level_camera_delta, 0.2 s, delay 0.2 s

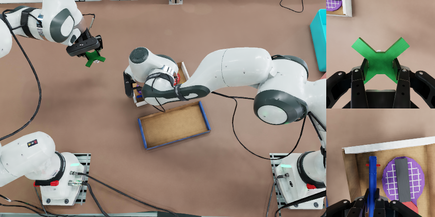R -108 1000 422, 0 100 0, -17 0 99, 13. L -358 849 556, 3 100 -6, -93 1 -37, 50. Camera 1036, -4 94 33, 100 4 0

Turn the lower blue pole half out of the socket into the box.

R500500500500500500487 L494498505505505504460
